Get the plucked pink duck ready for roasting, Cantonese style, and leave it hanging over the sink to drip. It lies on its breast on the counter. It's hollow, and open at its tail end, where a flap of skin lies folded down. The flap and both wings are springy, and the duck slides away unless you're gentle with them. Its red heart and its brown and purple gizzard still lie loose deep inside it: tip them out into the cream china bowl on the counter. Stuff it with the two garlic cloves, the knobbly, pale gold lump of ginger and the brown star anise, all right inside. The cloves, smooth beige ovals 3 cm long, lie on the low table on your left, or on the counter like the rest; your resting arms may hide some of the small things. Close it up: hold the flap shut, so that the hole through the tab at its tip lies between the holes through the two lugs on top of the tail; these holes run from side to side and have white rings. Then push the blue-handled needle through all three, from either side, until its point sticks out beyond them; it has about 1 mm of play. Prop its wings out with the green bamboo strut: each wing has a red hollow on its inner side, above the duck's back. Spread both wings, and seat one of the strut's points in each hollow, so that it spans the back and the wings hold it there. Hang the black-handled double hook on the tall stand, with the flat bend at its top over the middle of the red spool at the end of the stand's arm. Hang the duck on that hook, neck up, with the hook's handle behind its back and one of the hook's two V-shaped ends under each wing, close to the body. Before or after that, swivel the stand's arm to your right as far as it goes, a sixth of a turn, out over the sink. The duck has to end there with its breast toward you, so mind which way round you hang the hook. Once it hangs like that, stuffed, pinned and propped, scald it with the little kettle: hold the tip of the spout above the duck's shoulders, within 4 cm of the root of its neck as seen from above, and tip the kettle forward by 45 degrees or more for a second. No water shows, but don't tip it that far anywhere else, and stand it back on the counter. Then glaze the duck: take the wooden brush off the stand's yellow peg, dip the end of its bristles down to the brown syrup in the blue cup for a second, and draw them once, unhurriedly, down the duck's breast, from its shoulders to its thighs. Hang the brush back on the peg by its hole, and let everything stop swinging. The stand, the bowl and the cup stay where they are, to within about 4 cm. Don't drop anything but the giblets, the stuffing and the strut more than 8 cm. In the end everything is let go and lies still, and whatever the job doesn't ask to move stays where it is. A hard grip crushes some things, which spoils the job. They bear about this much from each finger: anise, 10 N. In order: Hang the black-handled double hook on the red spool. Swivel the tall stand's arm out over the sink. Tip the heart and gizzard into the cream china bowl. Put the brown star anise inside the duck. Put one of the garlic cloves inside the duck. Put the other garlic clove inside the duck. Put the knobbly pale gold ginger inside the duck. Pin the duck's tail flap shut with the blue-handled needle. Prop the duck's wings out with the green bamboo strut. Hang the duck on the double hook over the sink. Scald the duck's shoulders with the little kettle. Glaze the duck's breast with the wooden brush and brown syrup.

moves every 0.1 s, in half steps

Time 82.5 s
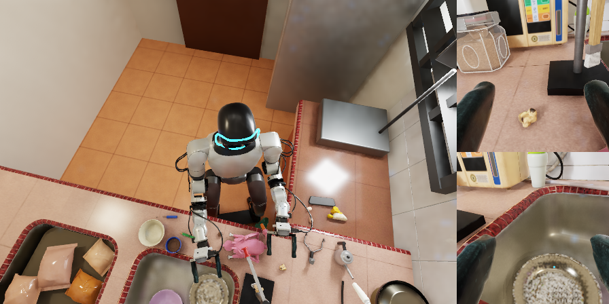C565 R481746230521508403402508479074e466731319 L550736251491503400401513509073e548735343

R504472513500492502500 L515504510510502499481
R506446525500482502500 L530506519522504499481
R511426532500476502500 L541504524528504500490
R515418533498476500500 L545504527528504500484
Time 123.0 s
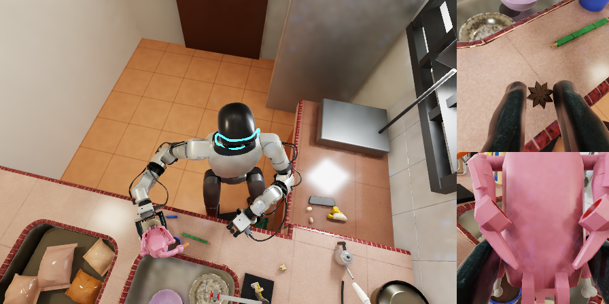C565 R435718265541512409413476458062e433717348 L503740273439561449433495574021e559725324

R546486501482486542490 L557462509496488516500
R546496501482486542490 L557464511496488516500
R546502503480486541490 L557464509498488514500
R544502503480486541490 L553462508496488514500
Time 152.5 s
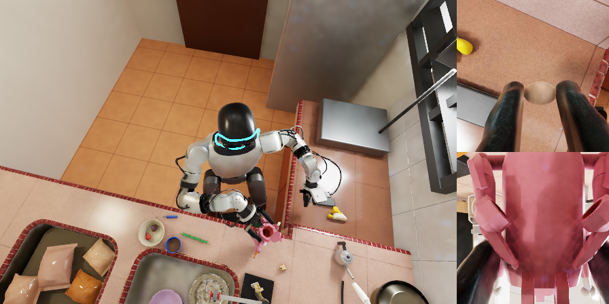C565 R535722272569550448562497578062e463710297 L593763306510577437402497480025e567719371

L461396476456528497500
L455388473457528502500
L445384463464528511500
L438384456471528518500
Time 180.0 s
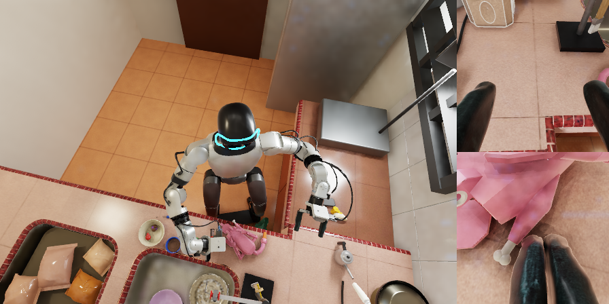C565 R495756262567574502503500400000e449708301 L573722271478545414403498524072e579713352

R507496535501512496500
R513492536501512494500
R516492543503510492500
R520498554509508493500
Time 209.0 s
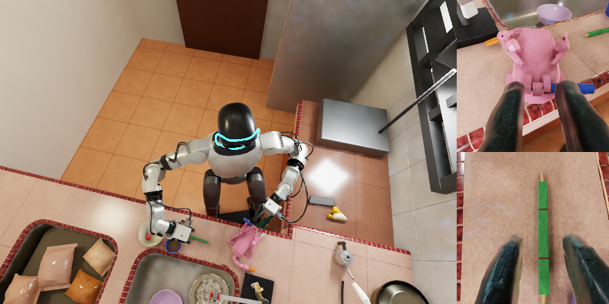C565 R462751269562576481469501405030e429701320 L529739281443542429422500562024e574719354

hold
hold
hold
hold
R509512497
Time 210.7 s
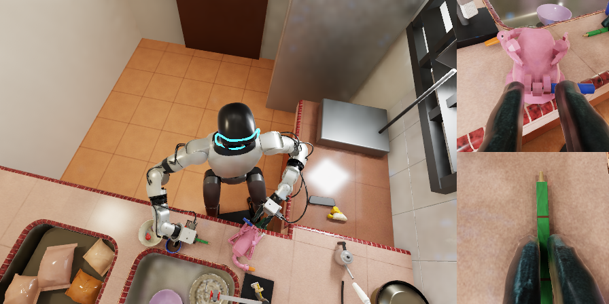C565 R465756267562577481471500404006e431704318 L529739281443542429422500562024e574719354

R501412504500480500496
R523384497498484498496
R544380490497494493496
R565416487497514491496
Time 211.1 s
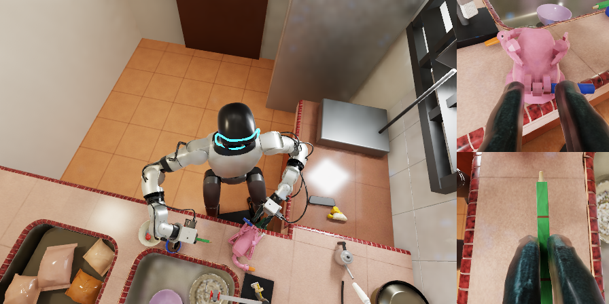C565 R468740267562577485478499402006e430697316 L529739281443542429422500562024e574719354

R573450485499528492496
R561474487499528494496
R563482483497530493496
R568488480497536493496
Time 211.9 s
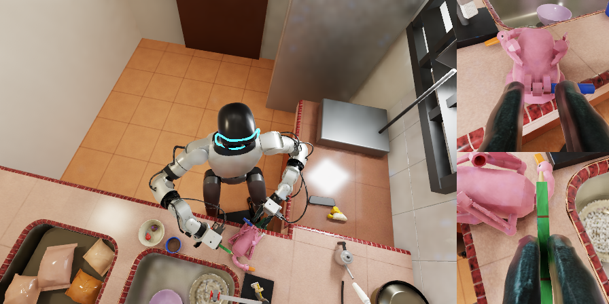C565 R492734261557572461445500417006e438705308 L529739281443542429422500562024e574719354

R544488486496528497496
R554486478494534497496
R548488487497524495496
R539490482498530500496
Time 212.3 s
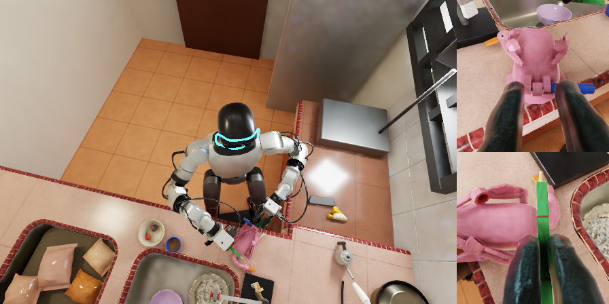C565 R501734258551571451431499428006e449712304 L529739281443542429422500562024e574719354

R550490477496536499496
R550490489499524496496e555514484
R537492483496528499496e536498487
R549494483496530497496
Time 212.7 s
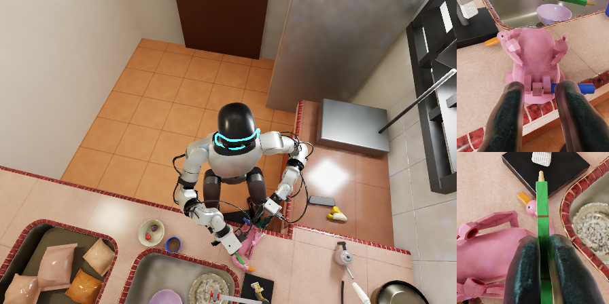C565 R509733255541569440419498442006e460716301 L529739281443542429422500562024e574719354

R565496496499522494496
R542498488496522497496
R538500489494518497496
R538500489492518497496
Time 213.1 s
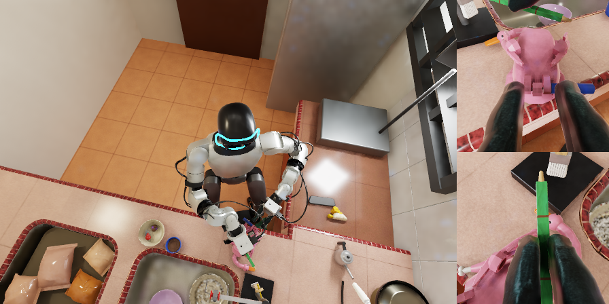C565 R517734254535568436412501453005e469718301 L529739281443542429422500562024e574719354

R532498491492514499496
R523496493494510499496
R517500496494504499496
R512504500494500499496
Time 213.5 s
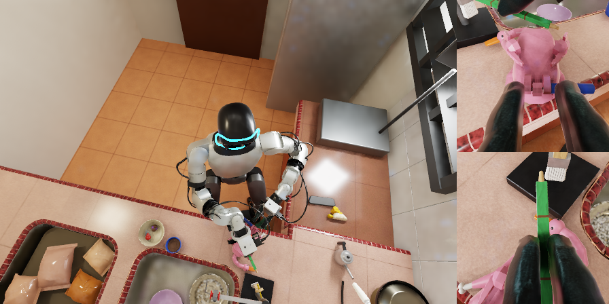C565 R520735252530567432409500459005e472719302 L529739281443542429422500562024e574719354

R512506502492498497496
R512508504494498497496
R512508504492498497496
R510502501494498497496
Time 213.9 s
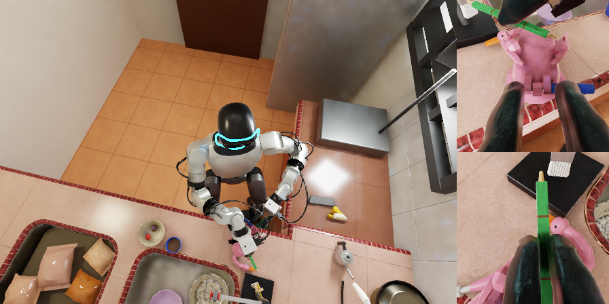C565 R520738253531566431409500459005e472720303 L529739281443542429422500562024e574719354

R510496501
R508492501
R508494503
R508494503
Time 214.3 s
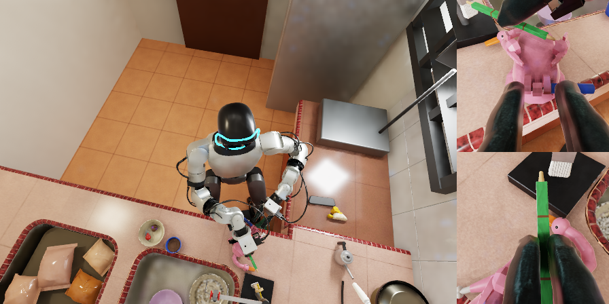C565 R520738253531565431409500459005e471720303 L529739281443542429422500562024e574719354

R506494503
R506496503
hold
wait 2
R501504504500504498496
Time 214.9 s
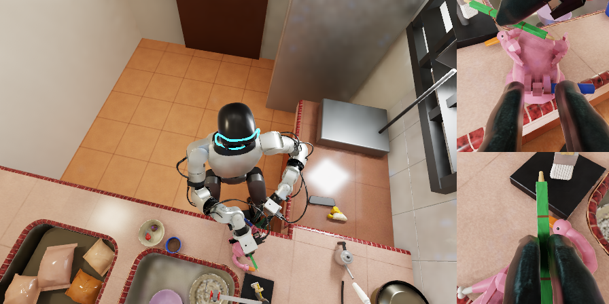C565 R521738253532564430409500459005e471721304 L529739281443542429422500562024e574719354

R501508508499508494496
R500506514499508496496
R498500516
R499498520498498500496
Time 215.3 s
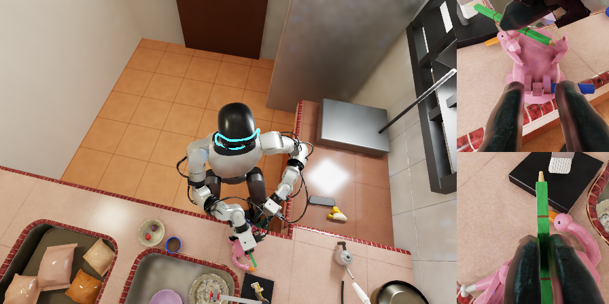C565 R520738255530563428407501462005e471723306 L529739281443542429422500562024e574719354

R496500524500492500496
R498500526500488500496
R496500526500486500496
R494500525498484498496
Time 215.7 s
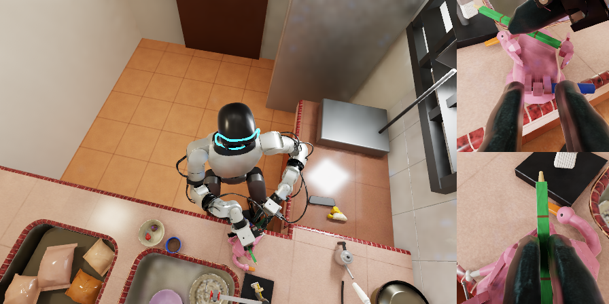C565 R520738258533562429409501458005e469724307 L529739281443542429422500562024e574719354

R494500525498482498496
R493500523498482498496
R493500523500482500496
R495500518500488500496
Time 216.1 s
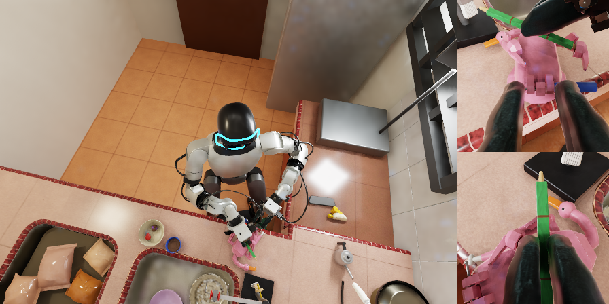C565 R518738262541561432414501449005e464725309 L529739281443542429422500562024e574719354

R496500516500490498496
R492502515500490498496
R490502513500490498496
R490502513500488498496
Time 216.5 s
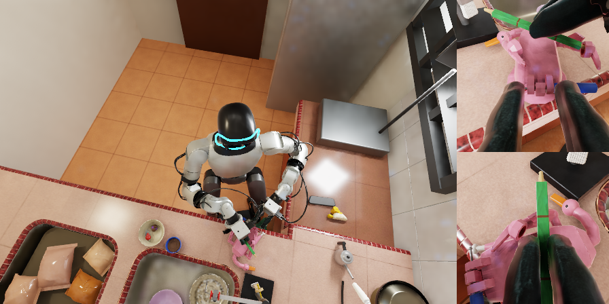C565 R517737264546560434417502444005e460724310 L529739281443542429422500562024e574719354

R488500512500488498496
R486500510500490498496
R493500505
R496502501
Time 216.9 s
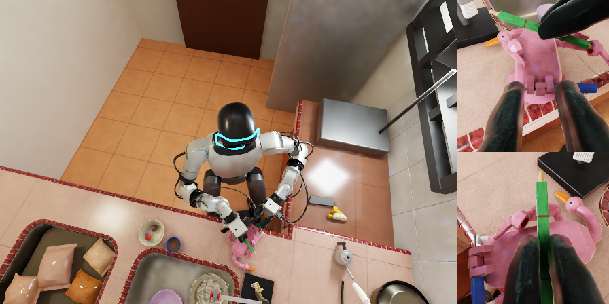C565 R516737266550559437421502439005e457724310 L529739281443542429422500562024e574719354

R496502499
R496502499
R494502497
R494502497
R496502499
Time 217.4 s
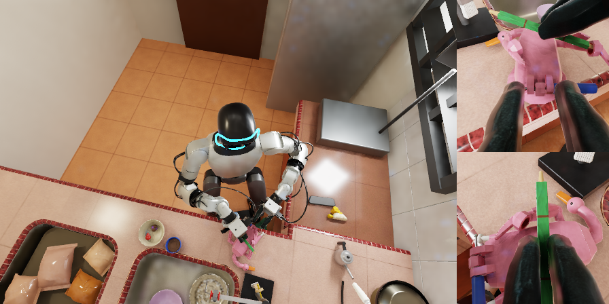C565 R516737266551559437421503439005e457724310 L529739281443542429422500562024e574719354

R496502499
hold
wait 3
L497498481509500495500
L493498463516500490500
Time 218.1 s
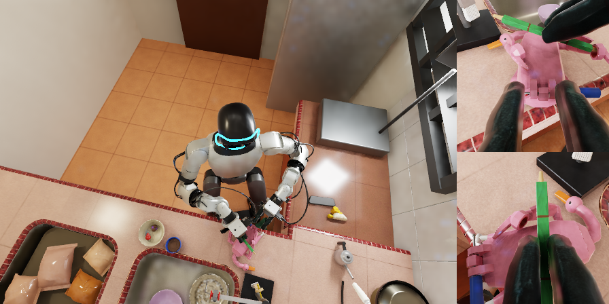C565 R515737266550559437421503439005e457724310 L528737278444543429422501563024e574719351

L491504454522498487500
L494516459528498486500
L496520461529498484500
L497522463526498486500
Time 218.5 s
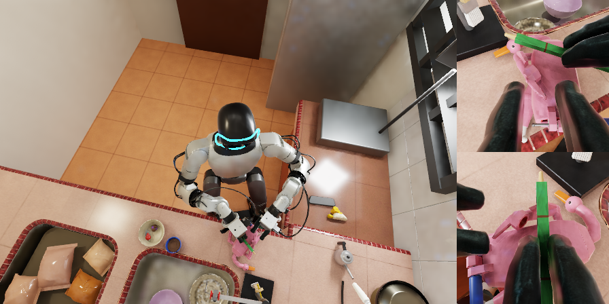C565 R515737266550559437421503439005e457724310 L527736269448556435422501563024e573718335

L499532480520498491500
L501538492513498496500
L513526492
L522510487
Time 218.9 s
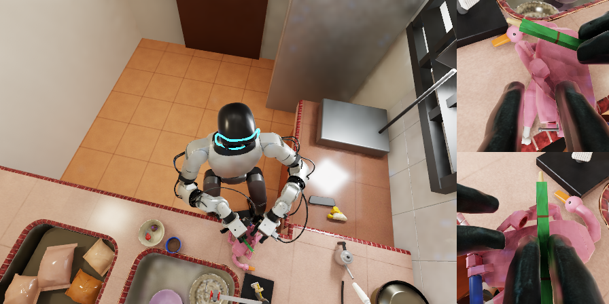C565 R515737266550559437421503439005e457724310 L527741267450562439422499562024e572717331

L529504484
L529502482
L529502482
L529498480
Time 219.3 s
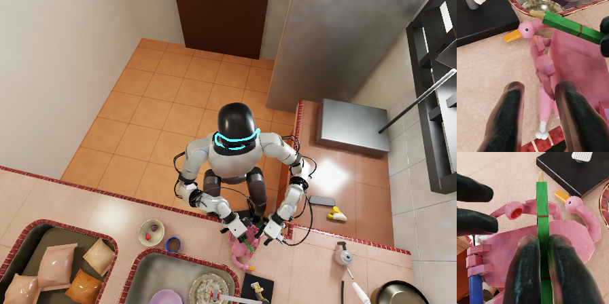C565 R515737266550559437421503439005e457724310 L532742265450562439422498562024e574716331

L530498478
L528498476
R505504505503488505496 L528500474
R510508512507474509496 L526500472
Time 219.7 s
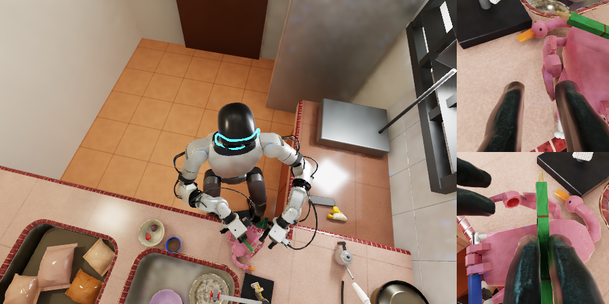C565 R515738266551560439423502437005e456723310 L536742262450562439422498562024e574714330

R516510517508466511496 L526500472
R518512517509466509496 L524498473
R514508514507476507496 L517498478
R509508507507488507496 L515498482
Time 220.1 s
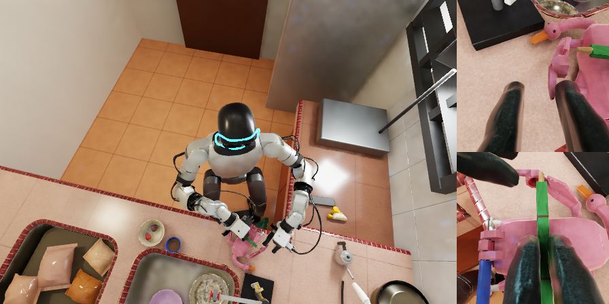C565 R517739268557566451434501425005e455719306 L539743258450562439422498562024e574713328

R506506501507496507496 L513498482
R506506499507498507496 L511496479
R506504501505498507496 L511496481
R506506499509498509496 L508496487
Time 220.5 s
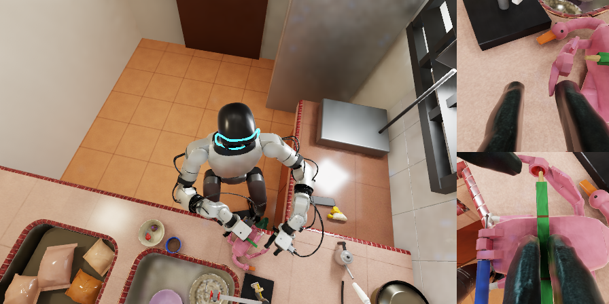C565 R518740268555570454435501424005e457718304 L541743256450562440422498562024e574712327

R508508499510498512496 L503494490
R508506501509500509496 L501492492
R504502503503500505496e504488488 L501492492
R504498503e497490493 L501494494
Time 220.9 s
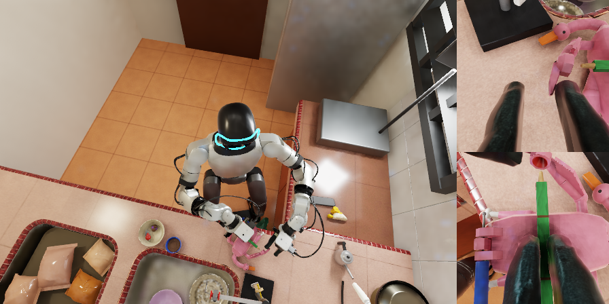C565 R518742268551575457435501424005e460717302 L541743256450562439422498562024e574712327

R506496501 L503496496
R508494501 L500496498
R506494501 L500498498
R504496501
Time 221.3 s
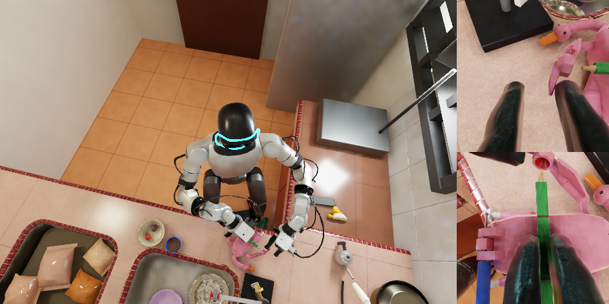C565 R518742268551575457435501424005e459716302 L541743255450562439422498562024e574712326

R502496498
hold
hold
hold
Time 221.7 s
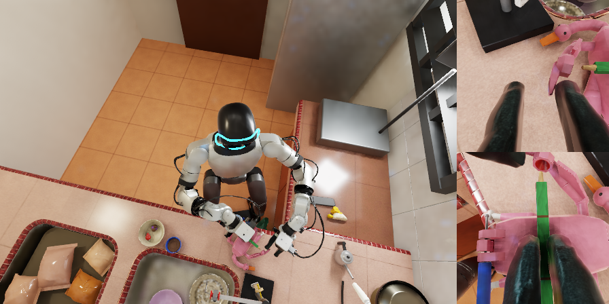C565 R518741268551575457435501424005e459716301 L541743255450562439422498562024e574712327

hold
R502502500502498500496 L497500506
R504502501 L493500509
R504502501 L490500515
L491504517
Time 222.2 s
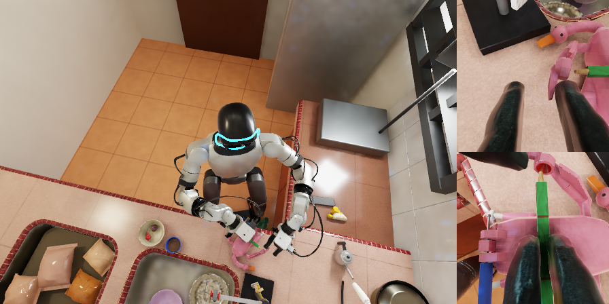C565 R519741268551575459436502423005e459715301 L540742256450561438422500563024e574713327

R504500499 L491504519
R504500499e497490493 L491504519
Re495490493 L491504519
L491504519
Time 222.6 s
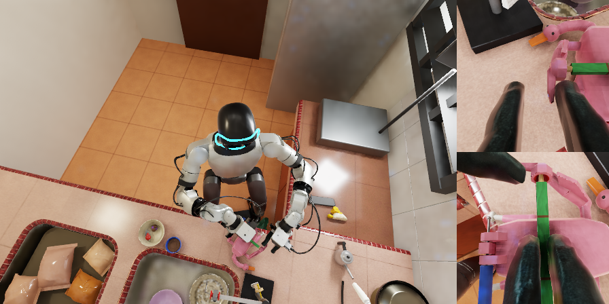C565 R519741268551575458436501423005e459714300 L538742258450561438422500563024e574713329

R502502500500500500518 L496494514
R500500500500500500518 L499484510
R500500500500500500513 L501478508
L499472506
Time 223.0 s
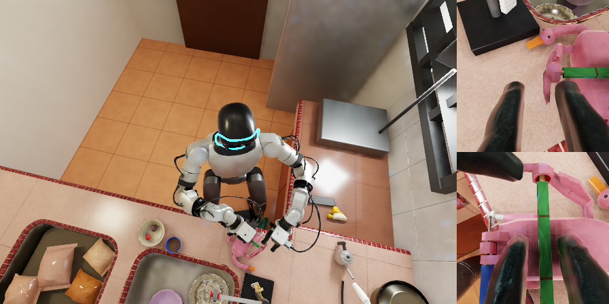C565 R520741268551575459436501423022e459714300 L537739260451561438422499562024e575713329

R489474506500500500506 L499472508504500499500
R480448515500500500505 L499474510507500497500
R470430522492496499500 L497484520516500490500
R468426524486494500500 L494494527523500483500
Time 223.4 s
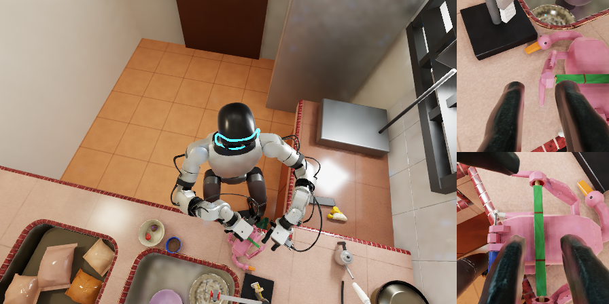C565 R516733270551574456436499423026e456712300 L537733261453565441422500562024e575709326

R469444516472490500500e453472503 L493504535529498480526
R476464509464486499500e456488514 L494512540532498478526
R482482499458486498500 L492516543534500479515
R483490491456488499500 L492516543534500479500
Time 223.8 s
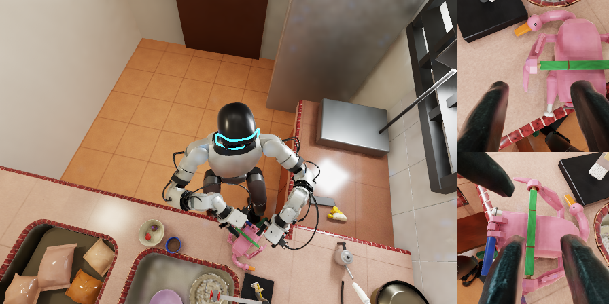C565 R512728272555566449442486420026e450710301 L535733265461577450422501562050e573707320

R478490483454492499500 L486520542529498480500
R479492481451492501500 L481522544527498484500
R483490481452490499500 L467524546522502491508
R486490484452488499500 L457524542517504496508
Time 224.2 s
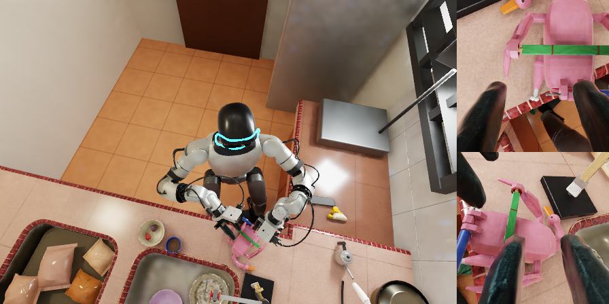C565 R507727270559549436447463423026e441711309 L531735271471587460421502561055e570703315

R488490486452488499500 L454522538510504499519e516464502
R490490488450486499500 L455524532506506503515e521450505
R495492495466490499500 L470524526506504503508
R498494498482494499500 L474524522509504505500
